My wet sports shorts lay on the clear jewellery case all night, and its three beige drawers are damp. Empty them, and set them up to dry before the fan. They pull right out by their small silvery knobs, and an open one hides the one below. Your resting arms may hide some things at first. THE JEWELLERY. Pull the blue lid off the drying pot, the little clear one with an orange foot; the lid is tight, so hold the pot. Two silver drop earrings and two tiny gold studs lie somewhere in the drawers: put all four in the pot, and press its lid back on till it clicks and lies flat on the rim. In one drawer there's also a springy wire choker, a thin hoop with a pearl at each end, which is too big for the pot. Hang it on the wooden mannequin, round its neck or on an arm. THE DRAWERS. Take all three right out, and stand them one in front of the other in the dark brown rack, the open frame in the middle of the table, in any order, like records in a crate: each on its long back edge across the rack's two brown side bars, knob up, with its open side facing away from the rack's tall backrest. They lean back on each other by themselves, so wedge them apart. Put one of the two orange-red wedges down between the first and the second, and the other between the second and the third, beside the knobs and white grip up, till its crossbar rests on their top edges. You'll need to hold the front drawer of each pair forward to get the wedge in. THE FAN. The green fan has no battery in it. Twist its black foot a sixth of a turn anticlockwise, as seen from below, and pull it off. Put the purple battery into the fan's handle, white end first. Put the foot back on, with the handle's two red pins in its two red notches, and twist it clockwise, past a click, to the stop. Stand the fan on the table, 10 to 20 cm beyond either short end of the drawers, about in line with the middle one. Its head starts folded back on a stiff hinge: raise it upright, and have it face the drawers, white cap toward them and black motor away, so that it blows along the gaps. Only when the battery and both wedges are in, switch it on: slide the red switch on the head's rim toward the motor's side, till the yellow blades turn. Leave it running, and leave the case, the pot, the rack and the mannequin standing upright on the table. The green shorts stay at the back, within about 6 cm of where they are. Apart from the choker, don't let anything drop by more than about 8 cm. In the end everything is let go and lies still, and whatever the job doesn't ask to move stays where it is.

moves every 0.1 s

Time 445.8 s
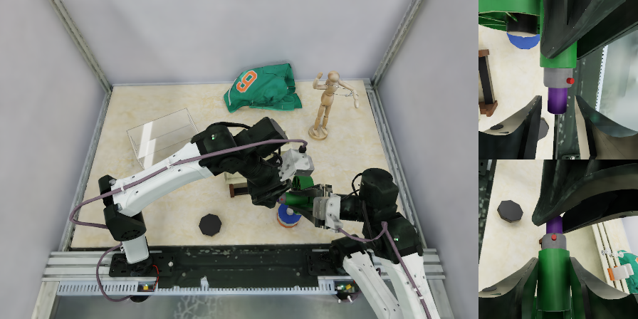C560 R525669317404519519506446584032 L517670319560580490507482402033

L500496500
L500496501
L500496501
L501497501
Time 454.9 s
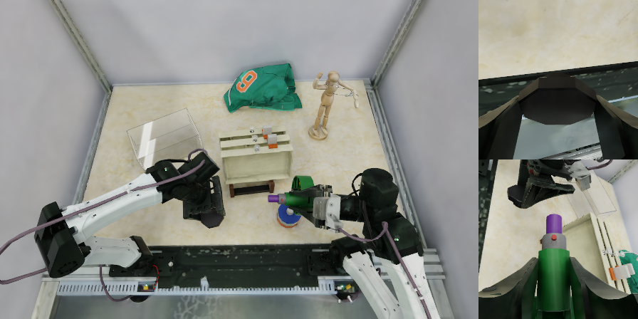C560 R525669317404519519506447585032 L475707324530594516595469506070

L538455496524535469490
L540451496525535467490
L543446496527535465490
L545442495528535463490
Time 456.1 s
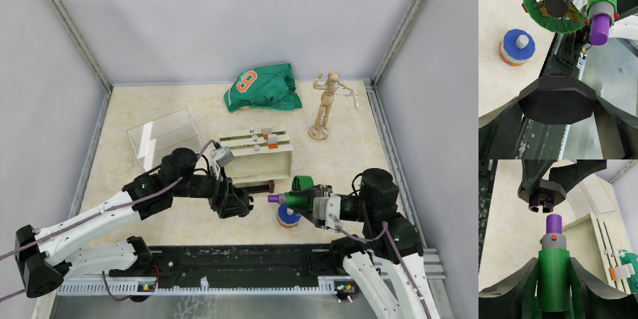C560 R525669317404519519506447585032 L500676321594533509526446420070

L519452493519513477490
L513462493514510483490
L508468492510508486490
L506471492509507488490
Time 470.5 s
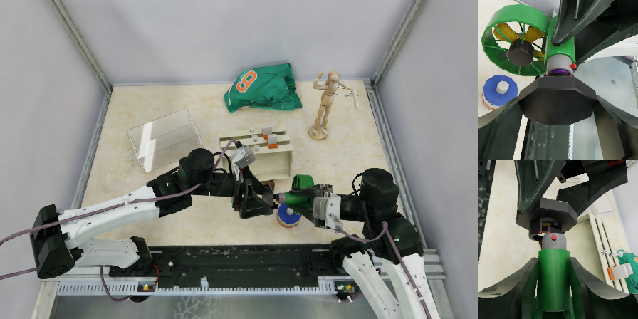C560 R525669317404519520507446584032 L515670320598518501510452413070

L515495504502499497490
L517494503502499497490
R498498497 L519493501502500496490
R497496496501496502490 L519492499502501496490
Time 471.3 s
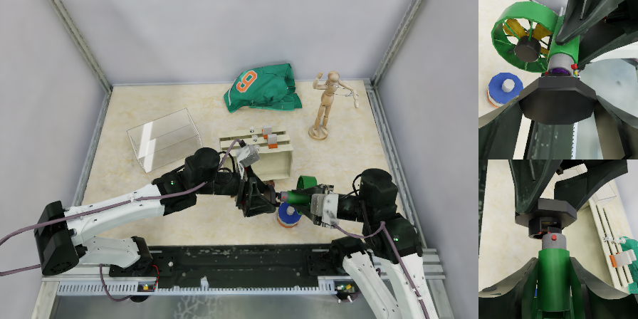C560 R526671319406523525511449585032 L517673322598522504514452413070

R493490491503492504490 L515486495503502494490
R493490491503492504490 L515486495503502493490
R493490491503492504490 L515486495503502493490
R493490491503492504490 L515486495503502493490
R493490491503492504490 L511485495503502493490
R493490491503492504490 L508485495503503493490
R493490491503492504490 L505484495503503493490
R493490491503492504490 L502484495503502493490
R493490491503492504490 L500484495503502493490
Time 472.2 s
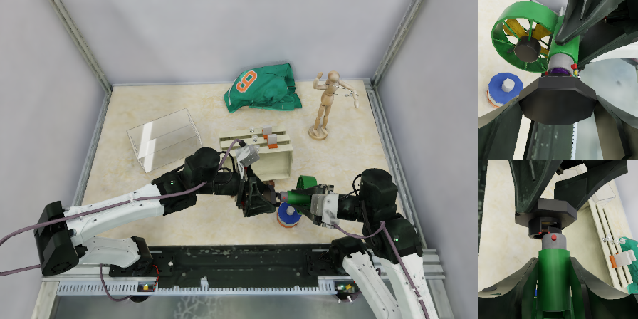C560 R526671319406522525511448585032 L516673322598522504514452413070

R493491491503492504490 L497484495503502493490
R494492492502493503490 L496486495503503494490
R495495492501494502490 L498488496503503495490
R497498494500496501490 L499491497502502495490
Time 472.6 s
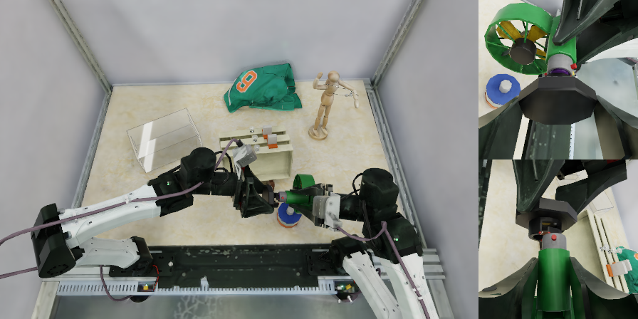C560 R525669318404519521508446584032 L515671320598520502512452413070

R498499496 L501493497502502496490
R499499497 L502493499502501495490
R499499498 L502493499502501495490
L502493500503500495490
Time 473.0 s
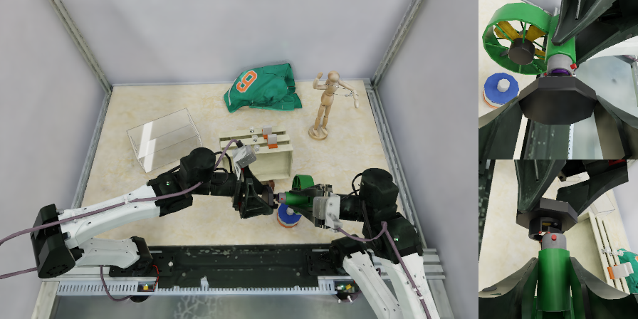C560 R525669317404519520507446584032 L515670320598520501511452413070

L502493500503500495490
L502493501503500496490
L502493502502500496490
L502492502502500496490
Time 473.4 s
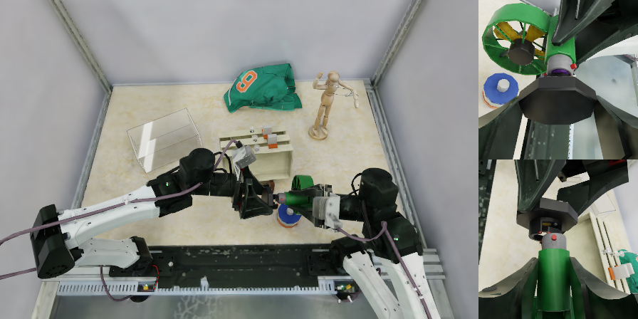C560 R525669317404519520507447584032 L515671319598519501511452413070

L503492502502500496490
L503492501502500496490
L502491501502500496490
L500490502502500496490
L501489502502500497490
L501488502502500497490
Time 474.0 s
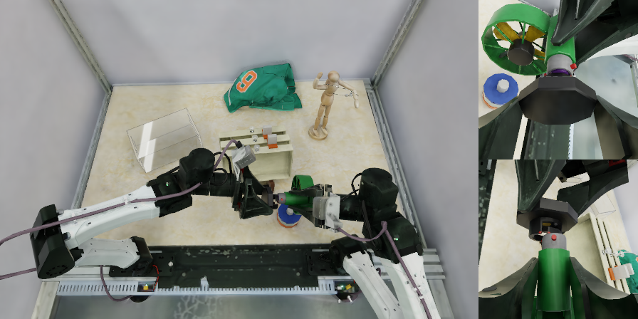C560 R525669317404519519506447584032 L515670319598519501510452413070

L502486503502500497490
L502484504502500497490
L503482504502500497490
L504480505502499496490
L504481505502499497490
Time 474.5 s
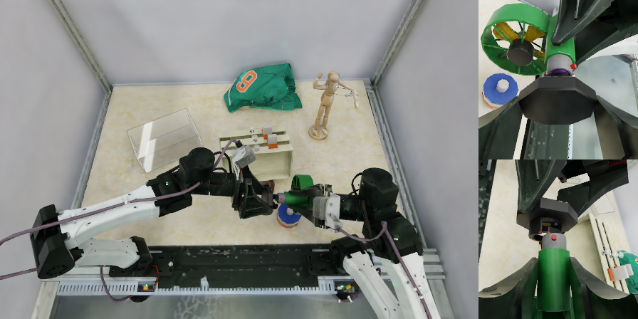C560 R525669317404519519506446584032 L515670319598519501510452413070

L504481505502499496490
L504481505502499496490
L504482505502499496490
L504482505502499496490
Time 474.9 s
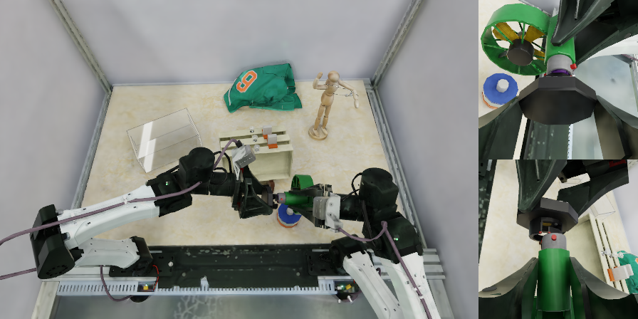C560 R525668317404518519506446584032 L515670319598519501510452413070

L504482505502499496490
L504483505502499496490
R501503500 L504488504502500497490
R501505500 L504491503502500497490
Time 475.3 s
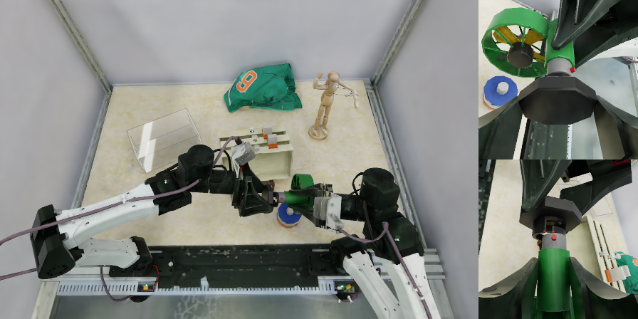C560 R525667317403518519507445583032 L515668320598519500510452413070

R501505500 L504491503502500497490
R501505500 L504491502502500497490
R501505500 L504491502502500497490
R501505500 L502490503503499496490
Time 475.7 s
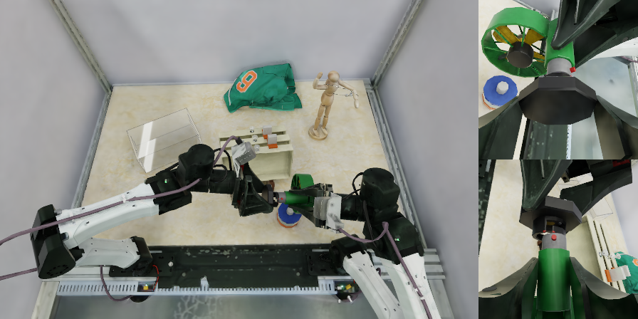C560 R525667317404518519507445583032 L515668320598519500510452413070

R501505500 L500489503503499496490
R501505500 L501487504505498496490
R501505500 L502485505507497495490
R501505500 L502484504507498494490
R501505500 L503483503507498494490
R501505500 L502483504507497494490
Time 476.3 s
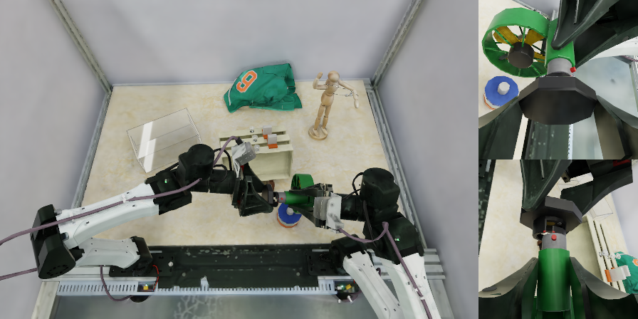C560 R525667317404518519507445583032 L515668320598519500509453412070

R501505500 L502483504506497494490
R501505500 L502482505506497494490
R501505500 L502483505505497494490
R501505500 L502482504505497494490
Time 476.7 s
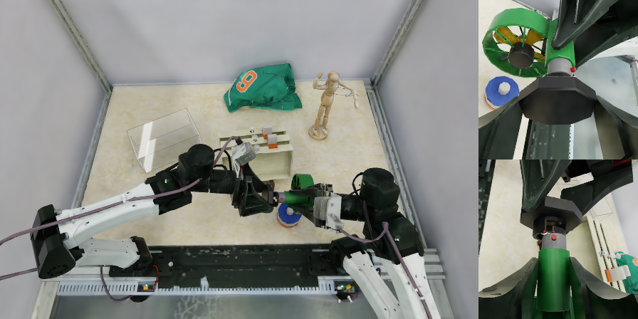C560 R525668317404518519506446584032 L515667320598519501510454412070

R501505500 L502482504505497494490
R501502501 L501486501504499495490
R500500503 L500494498502500498490
R500499503 L499500496
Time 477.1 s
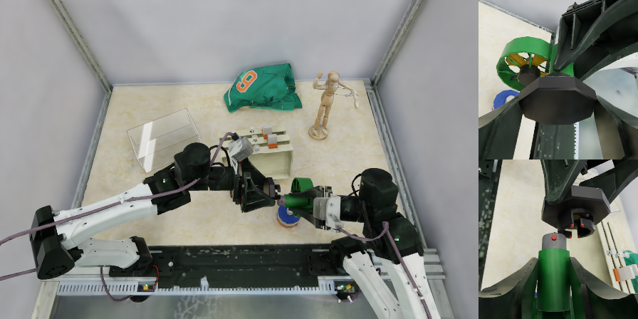C560 R525669316403519518505449586032 L516662322599513505510458410070

R500498504 L499504496
R500497504503501500490 L499505496
R500496503503501500490 L499505497
R500496503503501500490 L499505497
R501496504503501500490 L499505498
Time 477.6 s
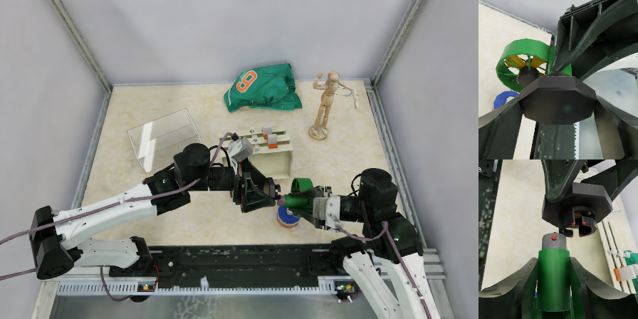C560 R525669316403519518505449586032 L516662322599512505510458410070

R501497504503501500490 L499505498
R501497503 L499506498
R500498502 L499506499
L499505499
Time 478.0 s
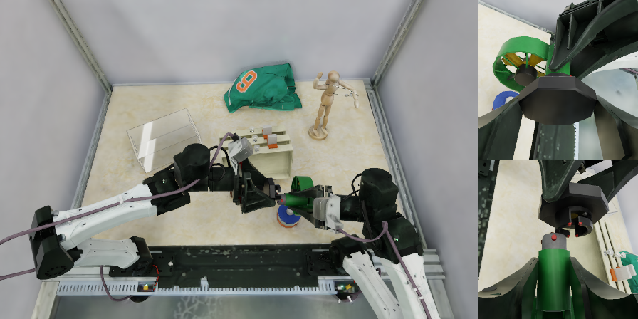C560 R525669317404519518506447585032 L516662322599512505510458410070

L499505499
L499505499
L499503499
L500502500
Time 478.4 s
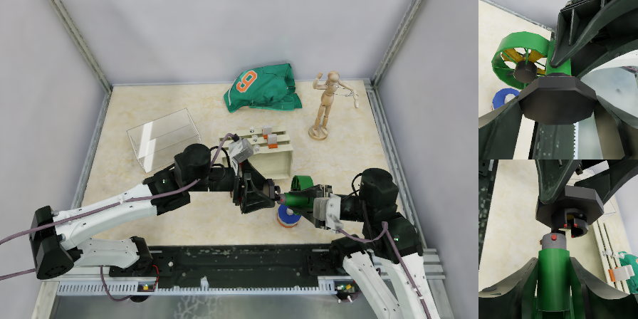C560 R525669317403519518506446584032 L515663322599514505511458410070

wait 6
L500502500
L500504499
L500505499
L500506498
L500507498
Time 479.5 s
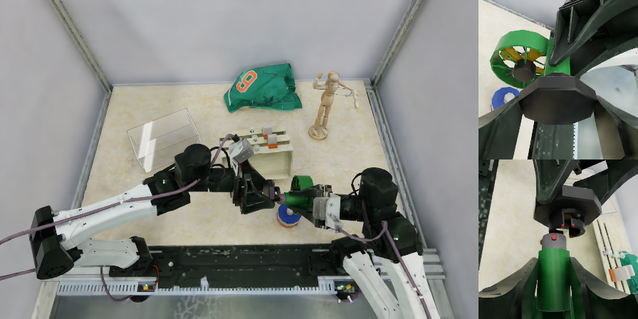C560 R525669317404519518506447584032 L515664321599514504510457410070

L501507497
L501507497
L501506496
L501506497
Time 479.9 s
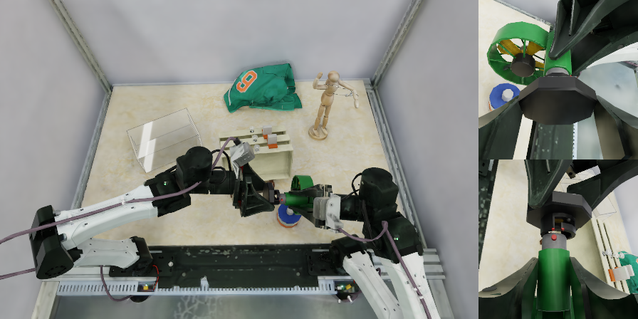C560 R525669317404519518506446584032 L515666320599516503510457410070

L501505497
L500502498502499497490
L500499500502498497490
L500499500501498498490
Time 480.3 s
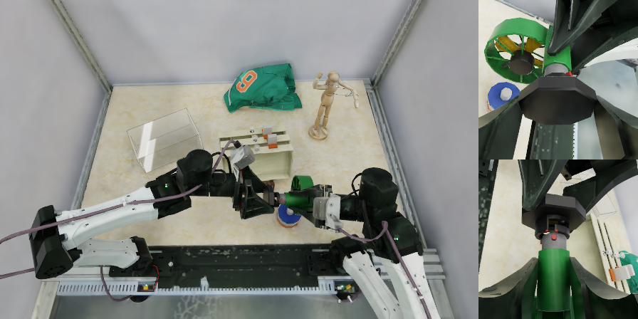C560 R525669317404519519506447584032 L515668319599515503509457410070

hold
hold
hold
hold
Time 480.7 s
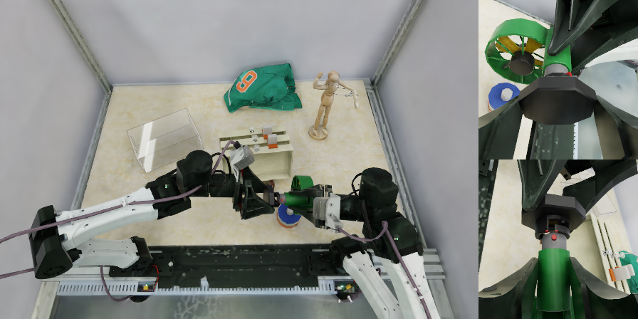C560 R525669317404519519506447584032 L515668319599515504510457410070

hold
hold
hold
hold
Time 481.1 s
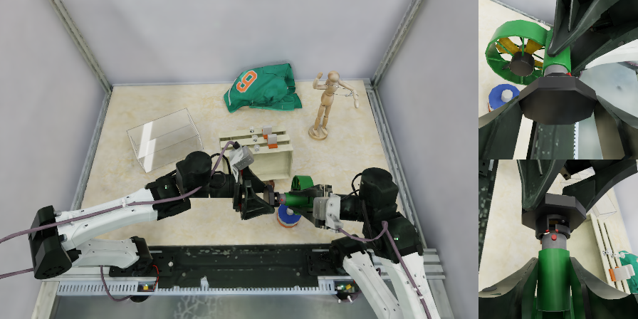C560 R525669317404519519506447584032 L516667319599514505510458410070

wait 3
L501500501
L502500501
L503500501498500500490
L505499502
L506500502
L508500502
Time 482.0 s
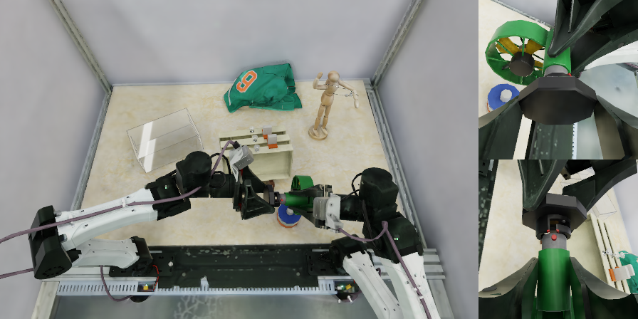C560 R525669317404519519506447584032 L516667319599514505511456411070

L511500503499500499490
L514501503
L515501502
L515500501
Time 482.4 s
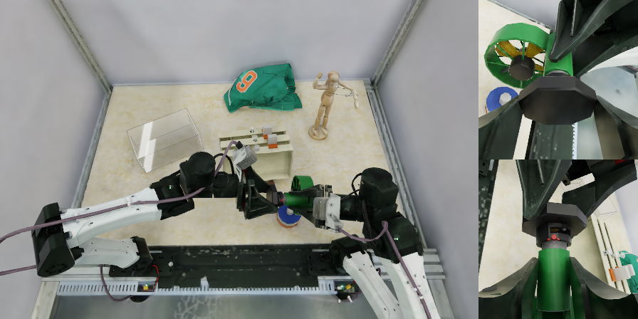C560 R525669317404519518506447584032 L518668320599513505511456411070

L511499501
L509499501
L507498501
L506498501
L506498501
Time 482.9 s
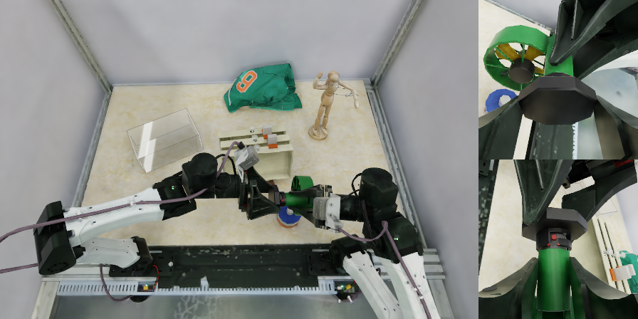C560 R525669317404519518506447585032 L519668320599513506511456411070

L506499501
L505498501
L504498500
R499498499 L503497500
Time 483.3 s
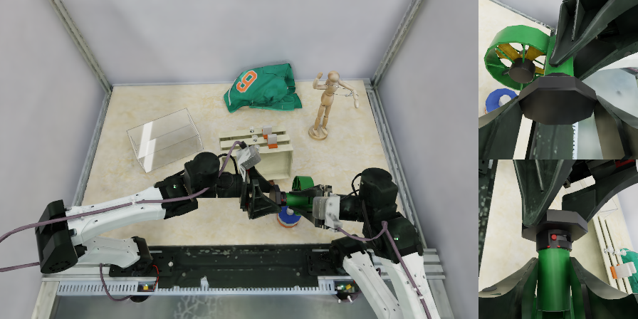C560 R525669317404520519506447585032 L520669320599514506511455411070

R499497499 L503497499
R499497499 L503497499
R499497499 L503497499507503501490
R499497499 L503497498514504502490
R499497499 L502497500527506503490
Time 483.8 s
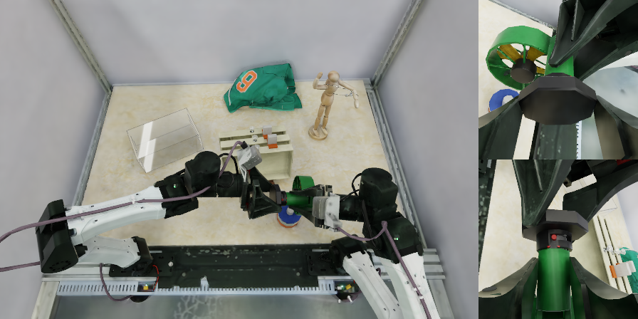C560 R525669317404520520507447585032 L520668320599515505511460409070

R499497499 L502498501537507503490
R498498498 L501499501540507503490
R498498497 L501499501540506503490
R498498497 L500499500537505503490
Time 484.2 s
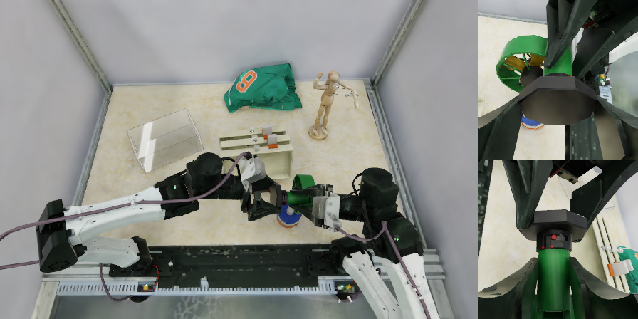C560 R525669318404520521507447584032 L520668320599515504505491400070

R498498497 L500499500535504502490
R498498497500498502490 L500499499534504502490
R498498497500498502490 L500498499534505501490
R497498496500497502490 L499499499535505501490
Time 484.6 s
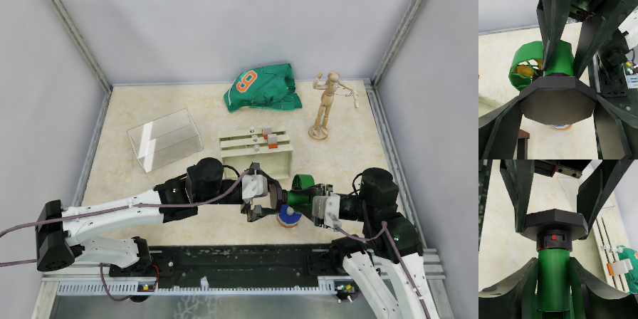C560 R525669318405520522508446584032 L521668320599516504501520402070

R497498496500497502490 L499499499535505501490
R497498495500497502490 L499499498534505501490
R497499495499497502490 L499500497533505500490
R497499495499497502490 L499502495528505500490
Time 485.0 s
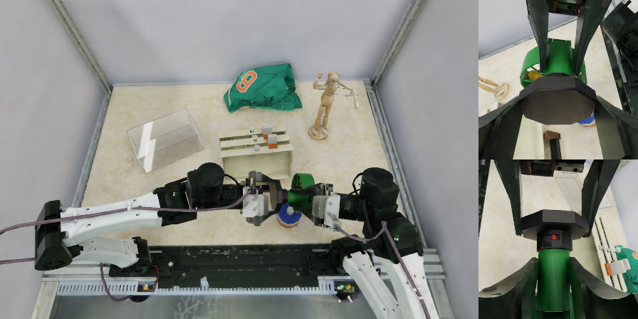C560 R525669319405520522508446584032 L521668320598517505496546411070

R497499494499497502490 L499503493522505499490
R497499494499497502490 L499503494515504499490
R497499495499497502490 L499502494510504499490
R497499495500497501490 L499502494506503499490
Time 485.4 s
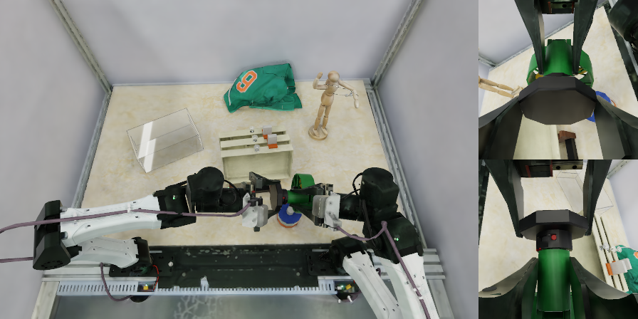C560 R525669318405520522508446584032 L521668319598517505495556417070

R497499495500497501490 L499502494505503499490
R497499495500497501490 L499502495505503499490
R497499495500497501490 L499502495505503499490
R497499495500497501490 L499502495505503499490
R497499495500497501490 L499502495505503499490
R497499495500497502490 L498502495505503499515
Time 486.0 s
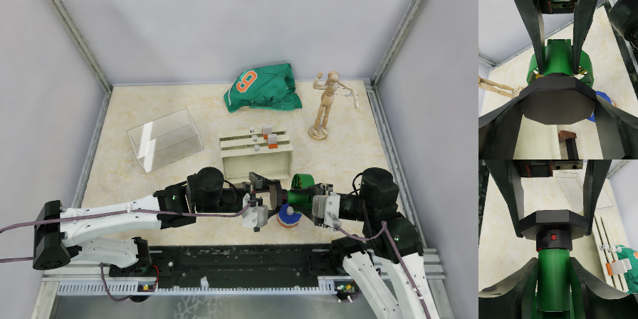C560 R525669318405520522508446584032 L520668319598517506495556418070

R497499495500497502490 L497502496505503499515
R497499495500497502490 L497502495505503499515
R497499495500497501490 L496507497503503501500
R498499495501497501490 L494512497502502503500
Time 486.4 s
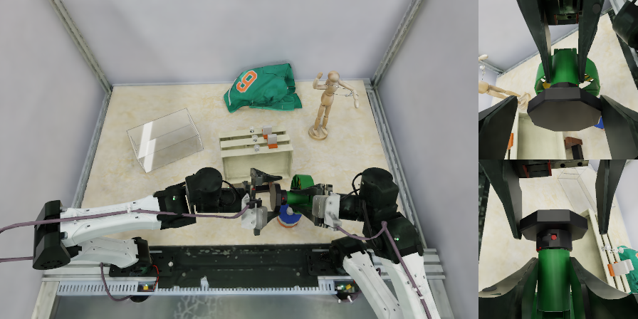C560 R525669318404520521508447585032 L521665319599512504496559420084

R498499497501497501490 L494513497501502504500
R499500498 L484512498501501504500
L474510498501501504500
L467508497498502503494
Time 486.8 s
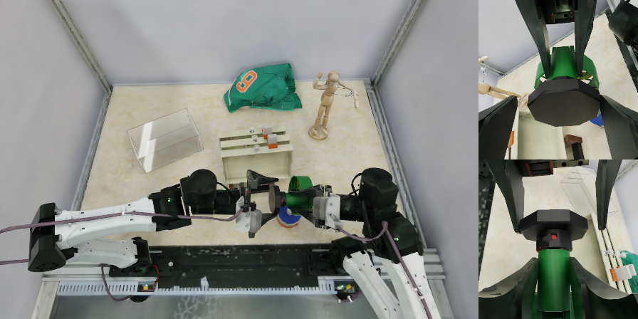C560 R524669317404519518506447585032 L518664317599511503495561421083

L465506495495504503494
L470505500481516503460
L476504504468528503460
R498491505510498499490 L485503535459521506460
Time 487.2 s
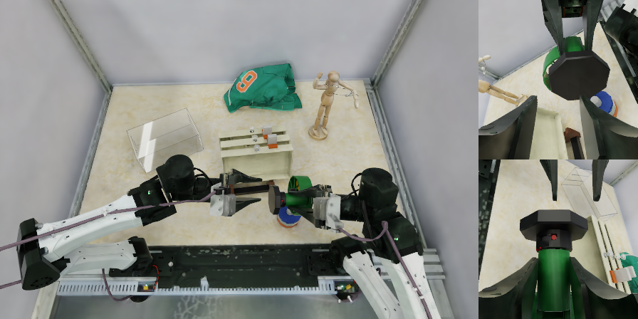C560 R524669316403518518505447584032 L508661324600507494491551415039

R495481509520495498490 L492494555457511508460
R489470509526491498490 L499483542465506506464
R483461508530488500490 L500482523472504505481
R480454505532486502490 L500496499479505505500
